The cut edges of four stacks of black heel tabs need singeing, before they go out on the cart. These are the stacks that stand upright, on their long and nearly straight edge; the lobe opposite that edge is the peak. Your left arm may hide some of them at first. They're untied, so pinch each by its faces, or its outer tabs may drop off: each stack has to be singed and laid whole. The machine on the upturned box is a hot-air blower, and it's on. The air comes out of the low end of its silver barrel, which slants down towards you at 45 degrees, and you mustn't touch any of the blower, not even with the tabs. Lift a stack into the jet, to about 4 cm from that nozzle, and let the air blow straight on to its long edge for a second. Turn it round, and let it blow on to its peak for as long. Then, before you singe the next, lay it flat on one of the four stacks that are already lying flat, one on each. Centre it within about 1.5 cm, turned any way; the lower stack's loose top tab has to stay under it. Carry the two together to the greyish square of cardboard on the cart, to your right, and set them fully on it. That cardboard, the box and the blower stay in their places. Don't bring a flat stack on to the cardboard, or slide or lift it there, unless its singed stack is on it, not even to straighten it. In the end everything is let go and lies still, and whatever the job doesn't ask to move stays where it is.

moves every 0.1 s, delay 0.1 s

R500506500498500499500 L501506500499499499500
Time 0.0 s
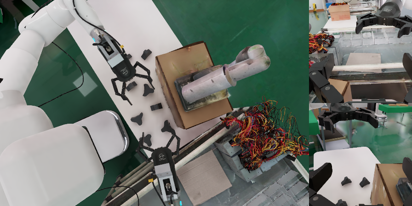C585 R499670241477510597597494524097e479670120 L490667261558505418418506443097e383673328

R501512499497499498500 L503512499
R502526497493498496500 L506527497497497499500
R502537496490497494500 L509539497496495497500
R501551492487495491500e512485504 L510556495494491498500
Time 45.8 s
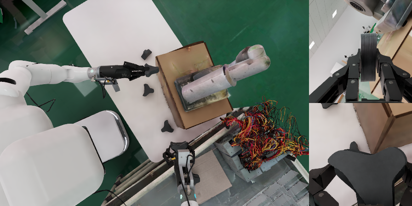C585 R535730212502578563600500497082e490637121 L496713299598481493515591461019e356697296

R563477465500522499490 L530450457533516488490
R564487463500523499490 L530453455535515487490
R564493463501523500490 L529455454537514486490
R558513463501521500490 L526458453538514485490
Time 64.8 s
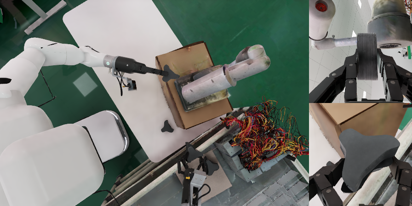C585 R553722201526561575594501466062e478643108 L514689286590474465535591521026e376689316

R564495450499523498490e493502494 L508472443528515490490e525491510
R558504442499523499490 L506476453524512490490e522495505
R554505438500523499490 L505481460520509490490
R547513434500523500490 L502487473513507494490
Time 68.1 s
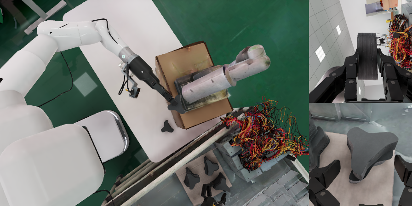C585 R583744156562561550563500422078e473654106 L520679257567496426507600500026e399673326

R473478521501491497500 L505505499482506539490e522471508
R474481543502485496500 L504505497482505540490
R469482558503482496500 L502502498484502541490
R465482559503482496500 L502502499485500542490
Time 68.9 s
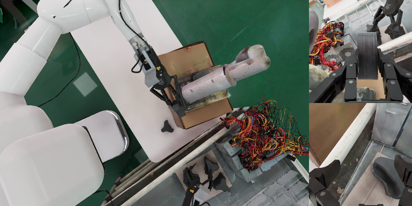C585 R555728194538552577591494459078e469649102 L521682256550532420414524455026e418642329

R449500548502484500500 L497496505493486541490
R448506547502485502500 L496496505495484541490
R456514538501489504500 L495494507497481538490
R464517531501493505500 L494494507498479537490e514459483
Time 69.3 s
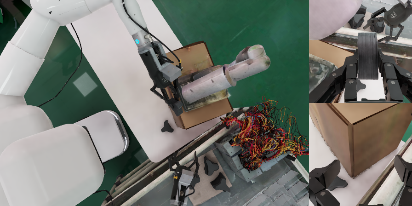C585 R535730212521550584597497478078e471651104 L519681258542553427432466436026e424625326

R476514520501496504500e502513505 L494494507499480530490e510466484
R483510512500497504500 L495496506501483525490
R493505505 L496497505501488516490
R498502502 L498497503501493509490
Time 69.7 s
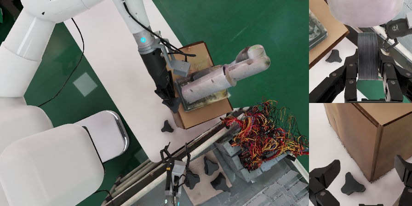C585 R528734218515550585598501482078e472655105 L516680260537567436468445423026e428613320

L500499504501496504490
L502498502
L502498502
L502499502
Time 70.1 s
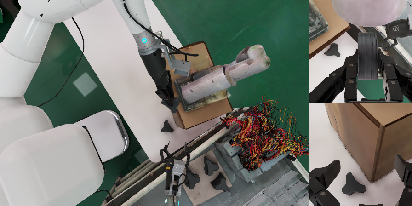C585 R528734218515550585598501482078e472655106 L516680260536569437472444422026e429610318

L502499502
L502499502
L502499502
hold
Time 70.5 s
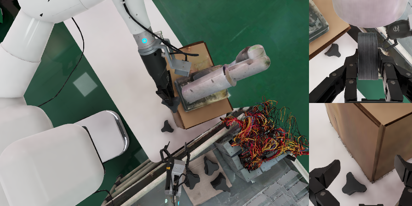C585 R528734218515550585598502482078e472655106 L516679260536569438472444422026e428610319

hold
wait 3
L497505498498501499490
L495510495495503498490
L487524487490506497490
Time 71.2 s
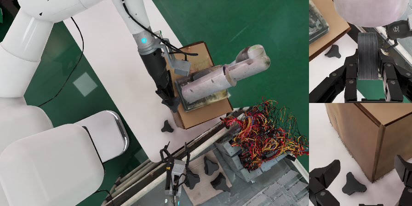C585 R528734218515550585598502482078e472655106 L515681260536567435469443424026e427615321

L482533480487508496490
L476546474484508494490
L475551466483508491490
L475557465484504492490
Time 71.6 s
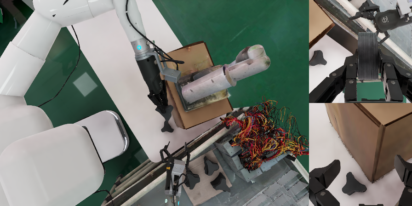C585 R528734218515550585598502482078e472655106 L507699250533548419453434441026e422636327

L479555462485500493490
L488558465486493497490
L495561469486489501490
L507563477486483507490
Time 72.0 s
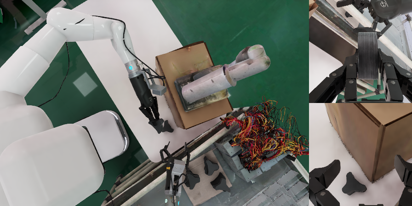C585 R528734218515550585598502482078e472655106 L502723236542529414451428451026e413664325

L516565480486478513490
L522565485487475516490
L523564487486474518490
L524564490485472520490e475550458
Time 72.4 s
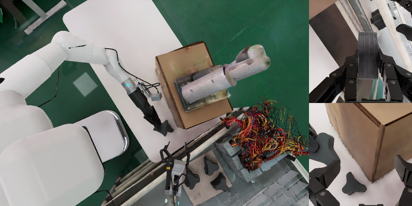C585 R528734218515550585598502482078e472655106 L510750231564526428485412455026e404686314

L523565492485471521490e476547452
L517556494487475519490
L513547494487478517490
L510530497491484512490
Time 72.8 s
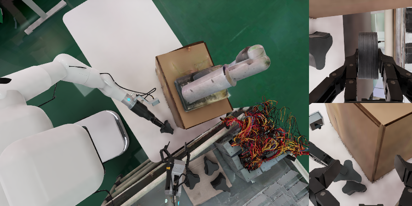C585 R528734218515550585598502482078e472655106 L518774230579534450524406474026e397701299

L504519495494490508490
L503506498496495503490
L500501497
L500499498
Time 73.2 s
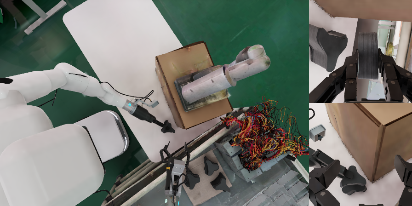C585 R528734218515550585598502482078e472655106 L519780230581538455532407481026e395705292

L500498497
L500499497
L500499497
L500499498
hold
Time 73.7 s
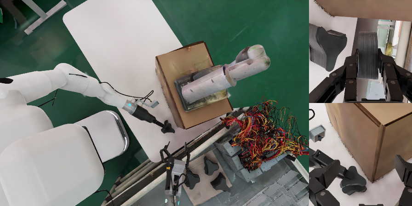C585 R528734218515550585598502482078e472655106 L519780229581537455532407482026e395705292

hold
L499503500
L497508501
L496515501
L496520500
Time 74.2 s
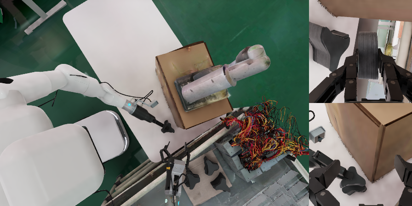C585 R528734218515550585598502482078e472655106 L518783230581537455533407482026e396706290

L497515498
L500508497
L502502498501501500514
L501500498501501500514
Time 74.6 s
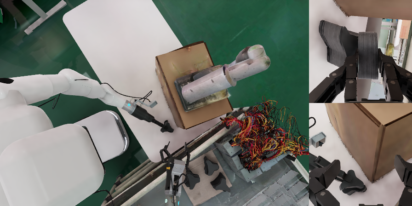C585 R528734218515550585598502482078e472655106 L517788229581537455533407482027e398707286

L500500501501501500512
L500502502
L500501502
hold
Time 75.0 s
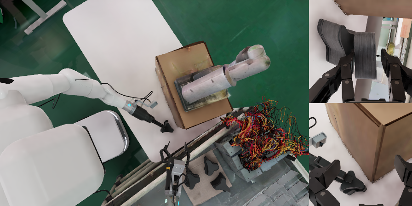C585 R528734218515550585598502482078e472655106 L517788229581538455533407482039e399706287

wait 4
L500500501501500503500
L499501501503500505500
L498501504505500507500
L496503504505499508500
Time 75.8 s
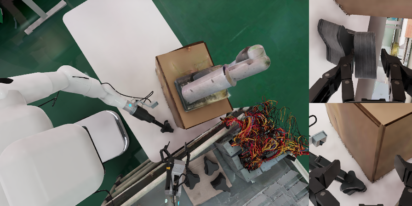C585 R528734218515550585598502482078e472655106 L517788229578545456539410478039e398705291

L495502506504499507500
L491503506503500507500
R496503503 L487501510502500504500
R493506506500498500500 L484498511
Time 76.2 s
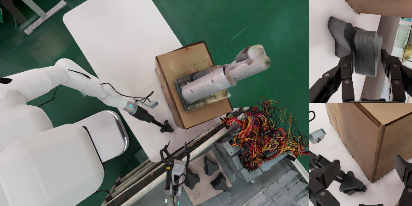C585 R528735218515551585598501482078e473655106 L514787232574552458545415474039e395702297

R482514513499496501500 L480499511499499498500
R476521519498495501500 L480498512497500495500
R470530527498494503500 L471496519495499492500
R468538531498495504500 L464492527496498489500
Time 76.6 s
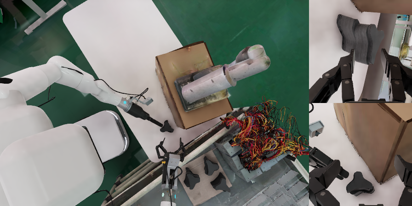C585 R519743225509553584599503488078e474660109 L506785237578545457539411477039e386702300

R471542538498497502500 L457492539497498491500
R475543541498498501500 L458488549497499492500
R479543543498500500507 L466488560498500496500
R483543544498502499507 L471490561
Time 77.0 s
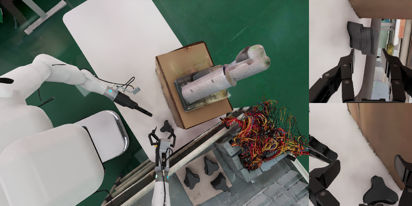C585 R511761240507556583599504489080e476671119 L489782256583535456530406482039e375699303

R484543545499505497507 L480490555500501501500
R486543546500507496500 L483492545500501503500
R489537535502512494505 L489494529
R496530526503516491500 L492497519500501501500
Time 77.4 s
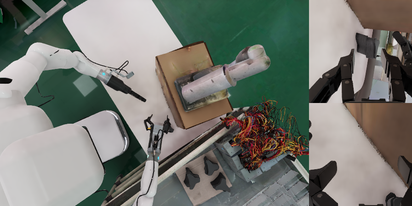C585 R508777256520555581598496478087e467688129 L483778275582537456532407481039e374693311

R499518505504520491505 L496499506
R504505492506522491500 L500499502
R505498473507525494505
R503494461508528496500e372514553
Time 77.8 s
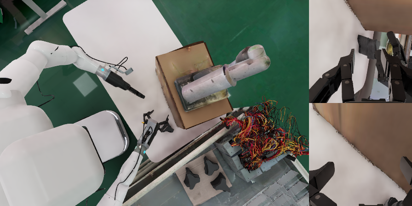C585 R511779254550545574586484452092e433705138 L482778277581537455532407481039e375692312

R499502446508529504500e409498532
R496506464508522505500e459494512
R500509461507520504500
R502505474505517502500
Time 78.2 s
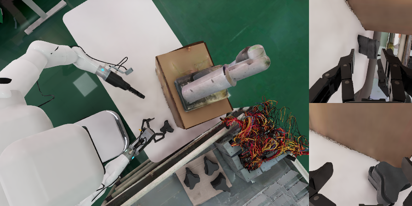C585 R511779241566540563572489431095e407706146 L482778277581537455532407481039e375692312

R501519459504522506500e494497496
R501531447504526510500
R499538444502525511500
R497542445500522512500
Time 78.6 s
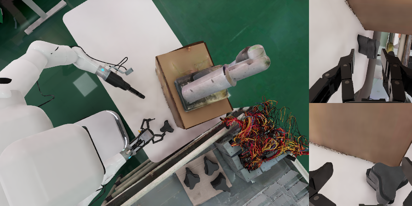C585 R512779236574538556562496421095e405706146 L482778276581537455532407482039e375692312

R496537456499516510500
R495524475499509507500
R497507494500503502500
R500499500
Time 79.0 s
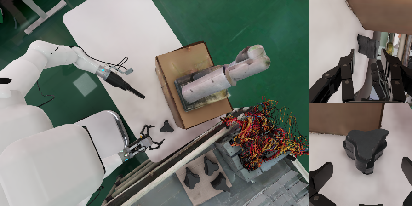C585 R510788225577545545550500413095e405706146 L482778276581537455532407482039e375692312

hold
hold
hold
R502503501500499500500
R504506502500497501500
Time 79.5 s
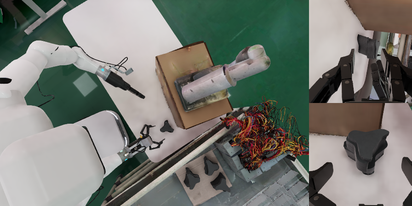C585 R510789225577545545550501413095e407706146 L482778276581537455532407482039e375692312

R511514504498496501500
R518521506498496502500
R524521513499497502500e539509508
R528519516e541509516
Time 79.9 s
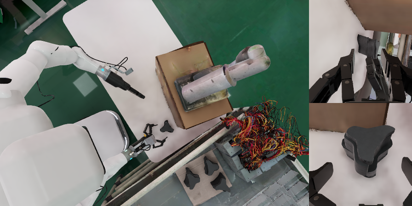C585 R516796228573548548554501416095e416708147 L482778276581537455532407482039e375692312

R524514515
R518510513
R512507511
R511504508
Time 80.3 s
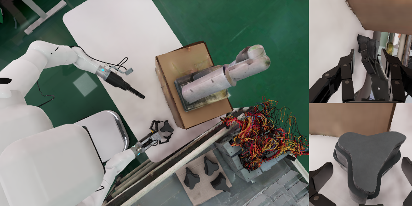C585 R525801233573548548554501416095e427711153 L482778276581537455532407482039e375692312

R505502505499500499460
R501500503499500499460
R499500502500500500460e504500498
R499501500500500500460e505499497
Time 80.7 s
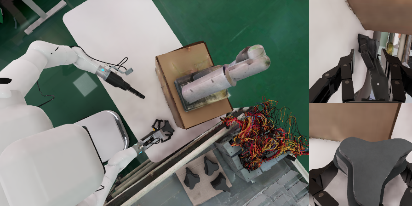C585 R526801235574548548554500416083e429711155 L482778276581537455532407482039e375692312

R500501499500499500460
R500501499500500500460
hold
hold
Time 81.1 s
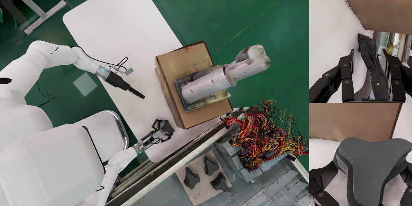C585 R526801234574547548555500416082e430711155 L482778276581537455532407482039e375692312

hold
hold
R501498500
R502495499
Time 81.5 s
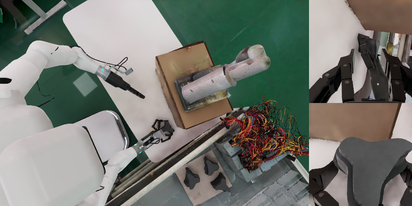C585 R526801234574548548555500416082e430711154 L482778276581537455532407482039e375692312

R499487500
R496481501501499500490
R478475518502486500490
R463471533501473500490
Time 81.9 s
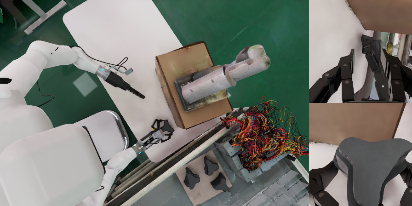C585 R522795238569547555561501421082e432708147 L482778276581537455532407482039e375692312

R462470542499466499490
R468468547499464499490
R481466539499470497490
R491468528498477496490
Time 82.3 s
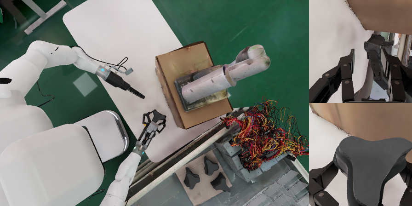C585 R506783257536548580591502458082e453699134 L482778276581537455532407482039e375692312

R493471520499483498490
R497470514500487498490
R502473500500490498490
R505474491501491498490
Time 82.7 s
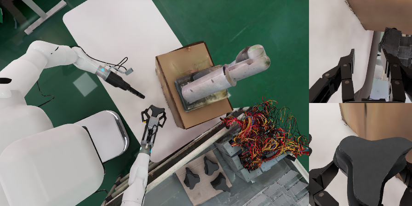C585 R503772263520548585597502476082e475686133 L482778276581537455532407482039e375692312

R511474476501492498490
R514472467500493498490
R518467455500495497490
R519461448501495498490
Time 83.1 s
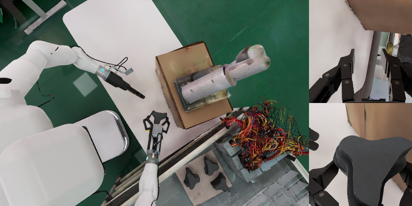C585 R507762250512548587599501486082e485668128 L482778276581537455532407482039e375692312

R522456445
R527452446
R531451450500503498490e486458466
R535452452500506498490e480463467
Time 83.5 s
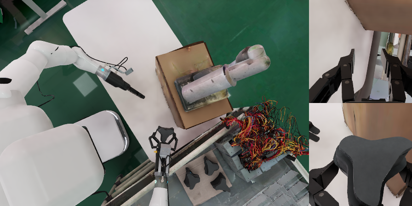C585 R517745228511548587599501487082e485650117 L482778276581537455532407482039e375692312

R539454453500508499490
R541457453500510499490
R545466450500512498490
R546473447501514499490
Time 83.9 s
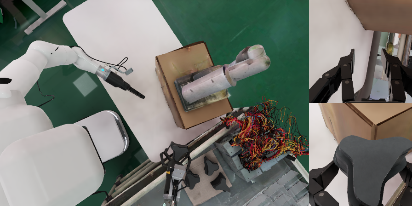C585 R534728209524548584596500473082e477638107 L482778276581537455532407482039e375692312

R545484443501516499490
R542491441500516499490
R538499438500517500490
R536501436501517500490
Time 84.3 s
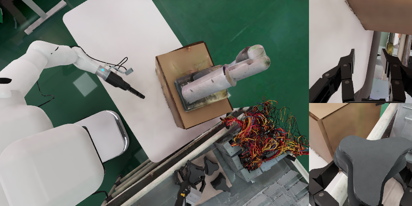C585 R552725184544548576587499451082e471637101 L482778276581537455532407482039e375692312

R531506434501517501490
R528508434500517500490e490507494
R521520437500516500490e498514499
R516532437500515501490
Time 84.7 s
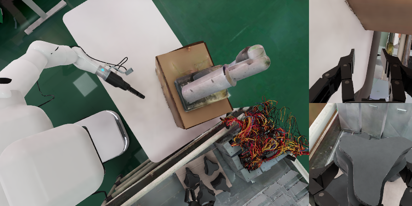C585 R565728156561547563572499431082e469641101 L482778276581537455532407482039e375692312

R506548467500508502490
R498558497
R494549512
R494533511
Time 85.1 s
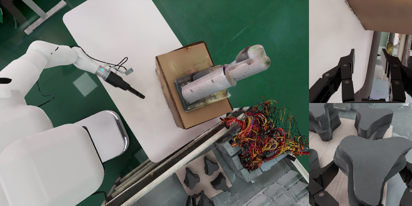C585 R567748146565549558567499426082e473655106 L482778276581537455532407482039e375692312

R498516507
R498510506e495521507
R499503505e496512503
R498502503
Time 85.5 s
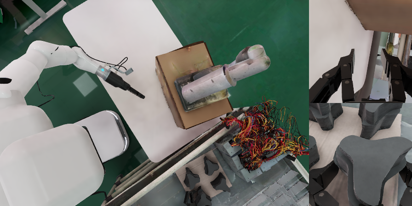C585 R567752147565548559567500426082e472664110 L482778276581537455532407482039e375692312

R499501503e499506502
R499500503
R499500503
R499500503
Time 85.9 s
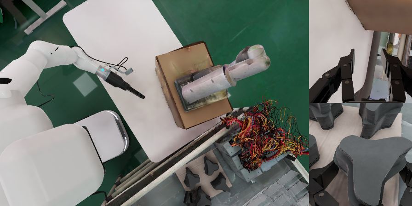C585 R567753147565548559567500426082e472664110 L482778276581537455532407482039e375692312

R499500503
R499500502
hold
hold
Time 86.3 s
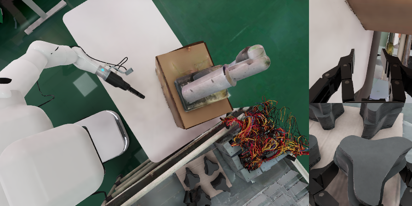C585 R567753148565548559567500426082e472665110 L482778276581537455532407482039e375692312

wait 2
R500500501501500499516
R500500501501500499516
R500500500500500500513
hold
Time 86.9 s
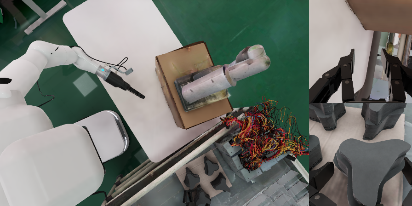C585 R566753149565547560567501426096e472666110 L482778276581537455532407482039e375692312

R499498495
R496498495
R489492489
R484488485
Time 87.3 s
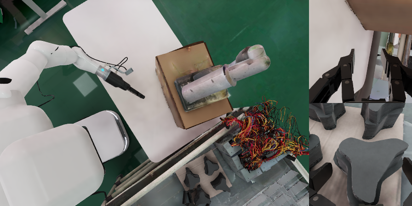C585 R564751147565547560568500426096e471663108 L482778276581537455532407482039e375692312

R481482479
R480478478
R490477487499500500500
R501478498499499501500
